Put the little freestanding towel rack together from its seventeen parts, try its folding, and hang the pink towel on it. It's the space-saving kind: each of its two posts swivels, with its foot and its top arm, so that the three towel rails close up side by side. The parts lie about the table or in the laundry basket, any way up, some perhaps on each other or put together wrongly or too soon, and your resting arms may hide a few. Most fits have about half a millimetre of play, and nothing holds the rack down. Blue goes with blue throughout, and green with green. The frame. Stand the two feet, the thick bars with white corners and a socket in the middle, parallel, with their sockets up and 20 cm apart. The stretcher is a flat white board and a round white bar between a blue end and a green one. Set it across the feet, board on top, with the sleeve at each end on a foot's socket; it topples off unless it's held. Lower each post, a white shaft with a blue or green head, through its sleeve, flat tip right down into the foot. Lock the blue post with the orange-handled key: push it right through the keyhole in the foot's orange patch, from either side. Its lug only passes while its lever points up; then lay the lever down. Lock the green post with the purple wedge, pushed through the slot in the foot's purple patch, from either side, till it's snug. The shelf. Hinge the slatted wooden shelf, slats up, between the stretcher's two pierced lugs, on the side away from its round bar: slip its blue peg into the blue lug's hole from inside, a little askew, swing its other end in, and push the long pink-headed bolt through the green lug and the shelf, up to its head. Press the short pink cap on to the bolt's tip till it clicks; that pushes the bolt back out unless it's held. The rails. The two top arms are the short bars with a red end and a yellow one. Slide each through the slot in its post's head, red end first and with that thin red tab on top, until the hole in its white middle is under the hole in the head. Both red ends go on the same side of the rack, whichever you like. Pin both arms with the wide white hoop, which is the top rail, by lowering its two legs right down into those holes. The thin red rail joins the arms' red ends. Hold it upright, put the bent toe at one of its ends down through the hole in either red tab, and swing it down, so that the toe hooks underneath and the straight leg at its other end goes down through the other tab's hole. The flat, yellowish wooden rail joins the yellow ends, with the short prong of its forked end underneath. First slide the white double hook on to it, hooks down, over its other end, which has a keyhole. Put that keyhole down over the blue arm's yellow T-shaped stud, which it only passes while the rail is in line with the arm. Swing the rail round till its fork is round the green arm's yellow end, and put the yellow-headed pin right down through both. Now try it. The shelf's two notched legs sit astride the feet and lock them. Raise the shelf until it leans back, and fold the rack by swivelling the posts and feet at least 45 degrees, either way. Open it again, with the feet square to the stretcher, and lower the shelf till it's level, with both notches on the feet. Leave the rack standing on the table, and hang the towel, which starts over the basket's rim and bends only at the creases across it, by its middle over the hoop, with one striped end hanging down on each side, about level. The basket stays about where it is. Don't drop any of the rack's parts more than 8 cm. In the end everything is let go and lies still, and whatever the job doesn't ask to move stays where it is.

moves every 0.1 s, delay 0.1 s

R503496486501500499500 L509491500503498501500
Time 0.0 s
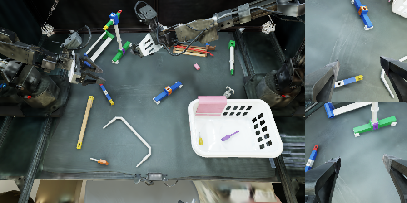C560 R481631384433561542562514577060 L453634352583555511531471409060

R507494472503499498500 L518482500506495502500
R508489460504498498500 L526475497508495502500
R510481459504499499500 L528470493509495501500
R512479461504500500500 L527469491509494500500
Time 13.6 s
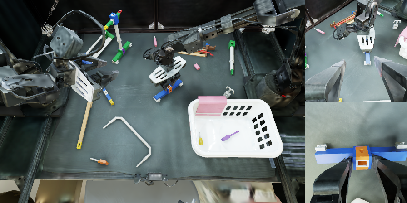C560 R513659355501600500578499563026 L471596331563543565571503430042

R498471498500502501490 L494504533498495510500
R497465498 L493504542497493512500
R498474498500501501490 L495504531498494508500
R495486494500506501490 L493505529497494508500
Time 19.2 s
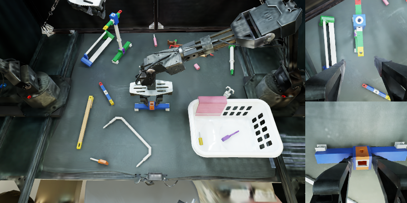C560 R496663337500600500600500500026 L449604398522586545590500456042

R500500501500500500508
hold
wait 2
R500487500
R500474499
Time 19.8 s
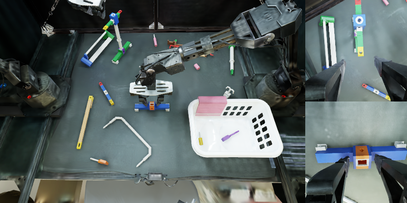C560 R496663337500600500600500499035 L449604398522586545590500456042

R492467502499497504500
R484463505499494509500
R475476511499491515505
R469488517500489518505
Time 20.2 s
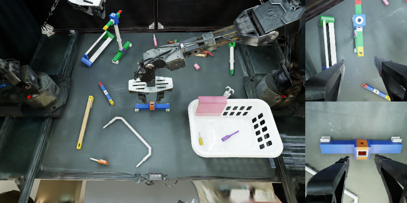C560 R495657336498600499600502505036 L449604398522586545590500456042

R467497523501489520500
R468500525502489520500
R470499526503489520500
R471499526505489520500
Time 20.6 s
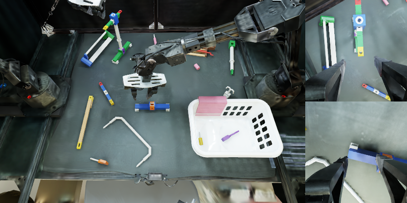C560 R484658342476597498595523521039 L449604398522586545590500456042

R473498528506489519500
R474497529508490519500
R476495530509491519500
R478495531510491519500
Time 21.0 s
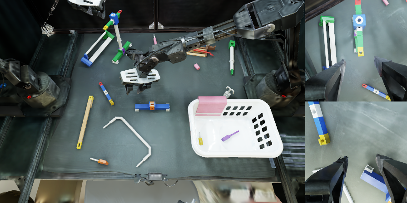C560 R474659349456590499583541537039 L449604398522586545590500456042

R480494533511491518500
R481493534512493518500
R484493535513494517500
R487493535514494516500
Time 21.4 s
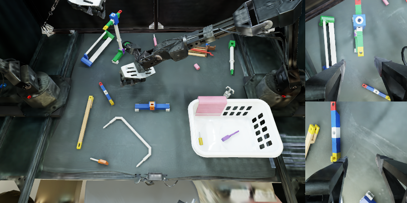C560 R467658359437578504568552552039 L449604398522586545590500456042

R490493535516495515500
R491492535516496515500
R494490536517496515500
R495488536518497514500
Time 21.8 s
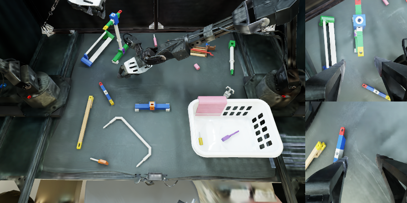C560 R463655369423563511553552567039 L449604398522586545590500456042

R498488537519499513500
R501487537517501513500
R503486537518501512500
R505485537519501512500
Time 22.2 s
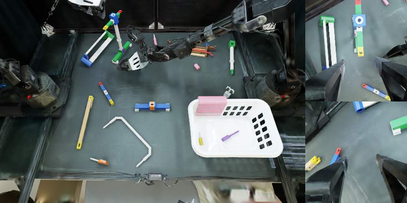C560 R461651380414546520542544580039 L449604398522586545590500456042

R508484536520502511500
R509483534520503510500
R512483533520503510500
R514483534520504509500
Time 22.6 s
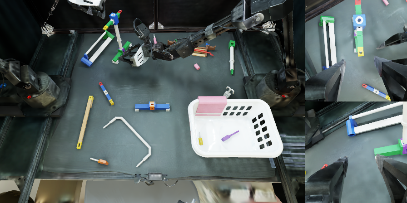C560 R463645390409528530538528588039 L449604398522586545590500456042

R515484532519505508500
R515486527517505507500
R513488522514504506500
R510494516508504503500
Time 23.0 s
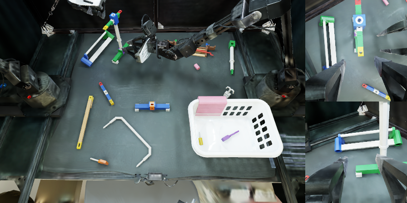C560 R467640399408512537539512591039 L449604398522586545590500456042

R513491519511505503500
R518487522516506505500
R515489520512505504500
R510496515505504502500
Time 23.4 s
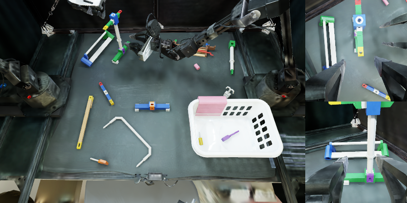C560 R470636403409502542542500591039 L449604398522586545590500456042

R506500508
R504501505
R504500506
R503500506
R503501504
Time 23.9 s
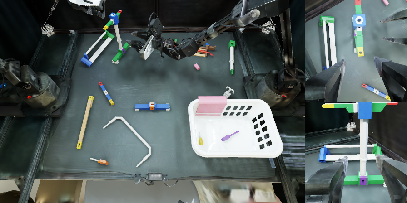C560 R471635405410500544544498590039 L449604398522586545590500456042

R502500504
R501500502
hold
hold
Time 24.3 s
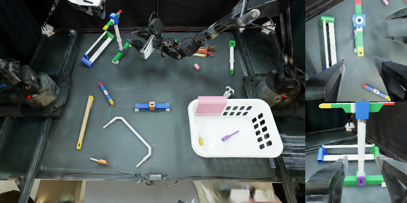C560 R472635406410500544544498590039 L449604398522586545590500456042

hold
R488501507
R477499514
R474496517500501501500
R476493515
R479494512
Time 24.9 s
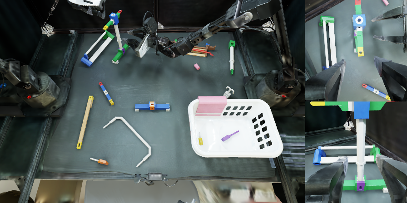C560 R466637410411501545545498589039 L449604398522586545590500456042

R481493510
R484492509
R487493508
R491492505
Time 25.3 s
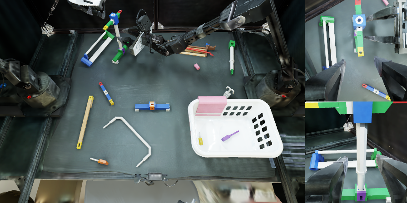C560 R460637413411501545545498589039 L449604398522586545590500456042

R492493505
R491492504
R490491505
R490492506
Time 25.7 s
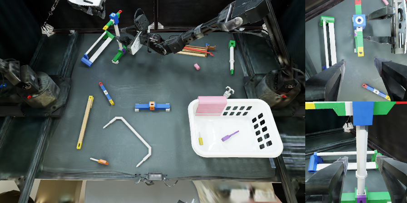C560 R458637414411501545545498589039 L449604398522586545590500456042

R491492504
R494491503
R496490502
R497491501
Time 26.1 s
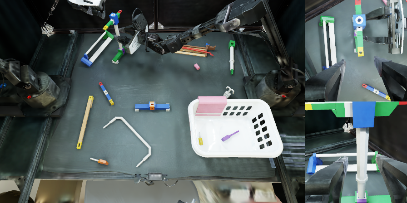C560 R457637415411501545545498589039 L449604398522586545590500456042

R497491502
R497491501
R498493501
R498494501
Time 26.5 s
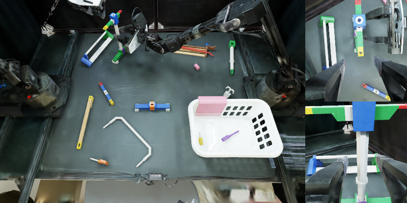C560 R456636415411500545545498589039 L449604398522586545590500456042

R499496501
hold
R500498500
R500498500
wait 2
R500499500500501501461
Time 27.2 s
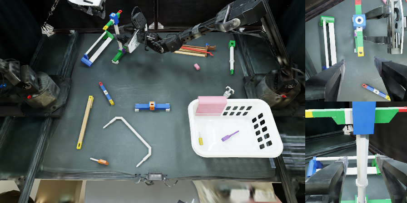C560 R456635415411500545545498589039 L449604398522586545590500456042

R500499500500501501461
R499498499500500500476
R499500498500499500487
R499500499500500500487
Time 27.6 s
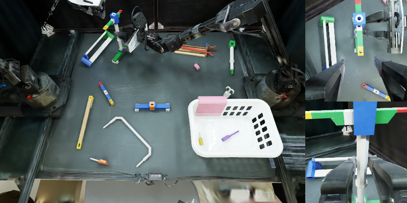C560 R456635416411500546546499589014 L449604398522586545590500456042

R500499500500500500487
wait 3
L504514506500500500493
L508523510500500499493
L507529512
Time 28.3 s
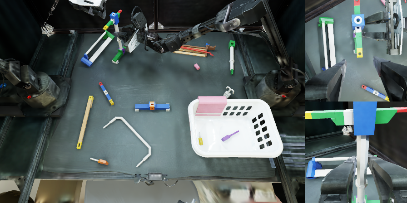C560 R456635416411500546546499589014 L450606399523586546590500455037

L506527510
L505523509499500500500
L503520508
L502517506
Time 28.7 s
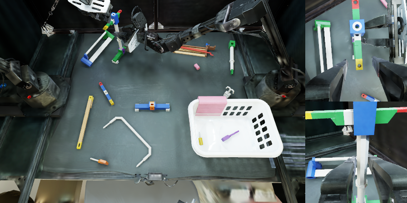C560 R456635416411500546546498589014 L453613403524586545589499455035

L502514503
L501510501
L500510502
L500511503
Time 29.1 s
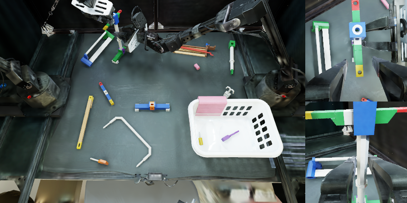C560 R456635416411500546546498589014 L454616404524586545589498455035

L500512503
L500512503
L499509502
L498507501
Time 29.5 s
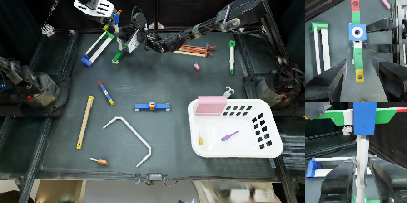C560 R456635416411500546546498589014 L454619406524586545589498455035

L498505500
L498505500
L498504499
L498505500
L499503500
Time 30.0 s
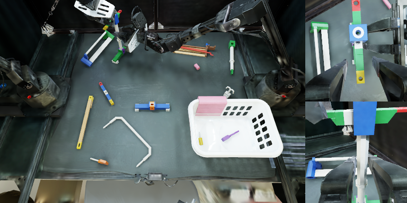C560 R456635416411500546546498589014 L454620406524586545589499455035

L499502500
hold
hold
hold
L500500500500499499466
